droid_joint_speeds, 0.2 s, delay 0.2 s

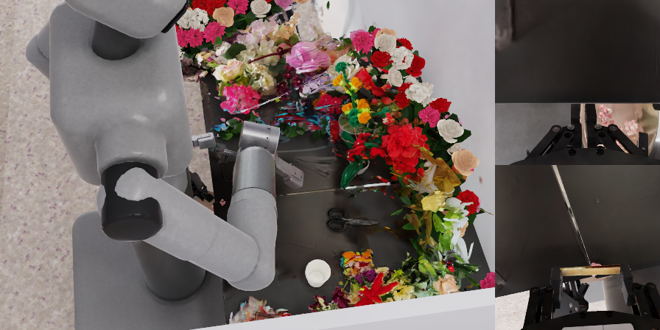R joints 34 5 -90 -78 135 -3 -76, 187 71 65, -15 5 -99, -27 -96 0, 49. L joints 39 9 13 -65 -31 -11 -23, 111 123 -47, 63 -41 -66, 1 -85 53, 3. Camera 106 -642 1410, 7 50 -86, 99 -14 0

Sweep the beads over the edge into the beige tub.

[-0.12, -0.12, -0.12, 0.31, -0.11, -0.03, 0.21, 0.44, 0.00, 0.00, 0.00, 0.00, 0.00, 0.00, 0.00, 1.00]
